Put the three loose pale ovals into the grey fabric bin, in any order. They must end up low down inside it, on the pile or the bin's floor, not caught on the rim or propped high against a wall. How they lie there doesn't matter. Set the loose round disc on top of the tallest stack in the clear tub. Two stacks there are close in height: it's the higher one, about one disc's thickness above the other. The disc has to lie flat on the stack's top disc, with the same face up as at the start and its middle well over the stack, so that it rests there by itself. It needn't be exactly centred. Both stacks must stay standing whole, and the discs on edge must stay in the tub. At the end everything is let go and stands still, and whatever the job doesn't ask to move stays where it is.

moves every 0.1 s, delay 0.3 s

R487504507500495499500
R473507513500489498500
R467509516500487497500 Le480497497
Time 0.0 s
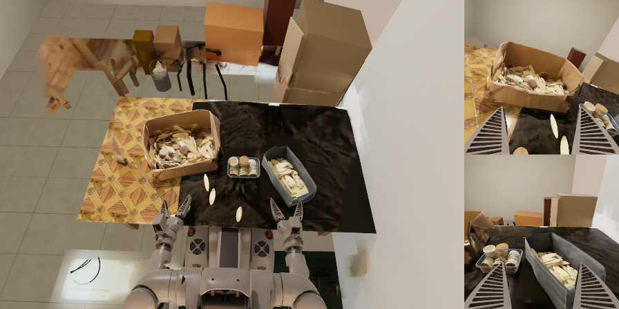C563 R563784338503534594600500497119e539743176 L436786341504538592595469508119e444741177

R480505511500492497500 Le473496496
R479506511500491498495
R471509514500488498495
R468509517500487497500 Le475496498
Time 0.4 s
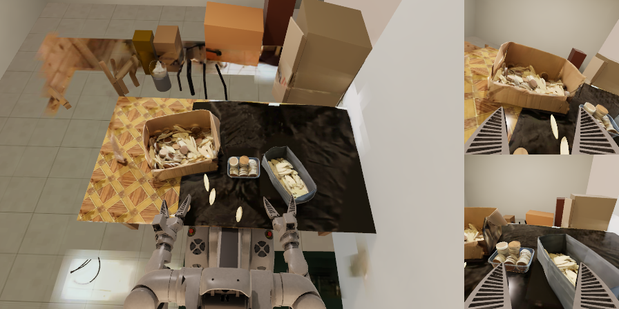C563 R555786343492535594600498509119e545750179 L436786341504538593595468509119e441741177

R481505511500492498500 Le470495498
R480505511501492497495
R472510513500488497495
R470510514500487497500 Le481496500
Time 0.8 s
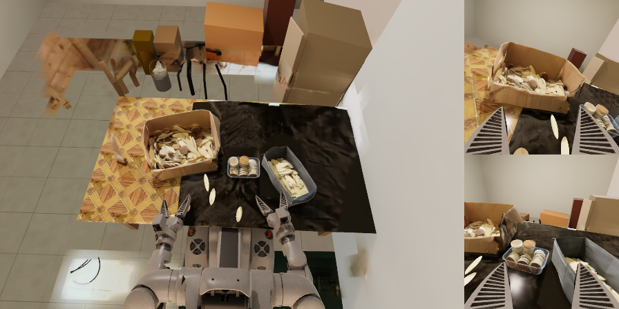C563 R544789348479535591597495524114e552759186 L436786341504538593595469508119e436740177

R470510514500486496495 Le478496500
R467512512500483495495
R476509510501487496500
R479510506500487496495
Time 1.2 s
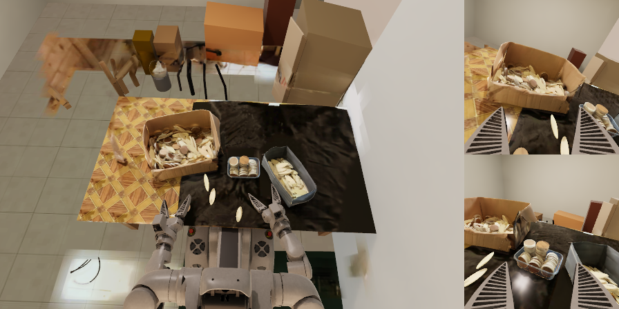C563 R534793353467536587592491539108e560766194 L436786341504538593595469508119e431739177

R474513502499483495495
R476514502498482493493 Le487497501
R479514501496482491495 Le487497501
R484514501494483489493
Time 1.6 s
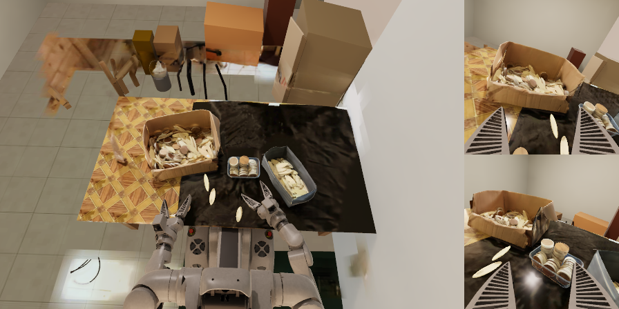C563 R524798356452540578581486557100e570772206 L436786341505538592595469508119e428739177

R487513502494485488500
R489512502494486487494
R492511502494487486500
R496510504495489485493
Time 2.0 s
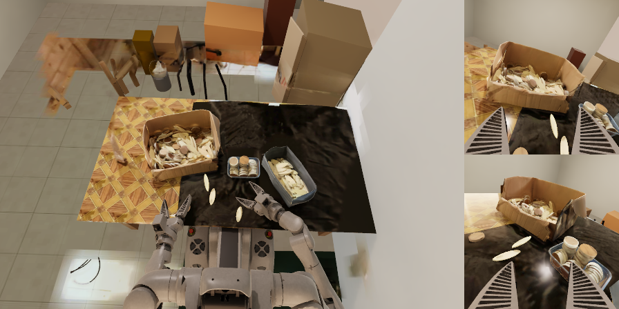C563 R515804356439552561562483577090e584775224 L436786341505538592595469508119e426738177

R500510506496490484495
R504509507499490483493 Le491498501
R507507507501490482495 Le490498501
R508504504503489483494
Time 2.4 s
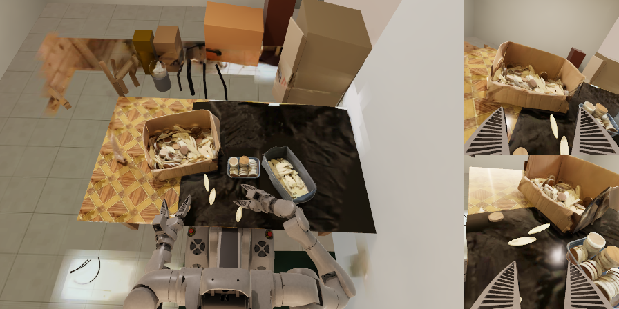C563 R509811353441569542543482589081e594773246 L436786341505538592595469508119e425738177

R508500505505487485500
R505500502506486487495
R504499501506485488500
R502499499506484489500
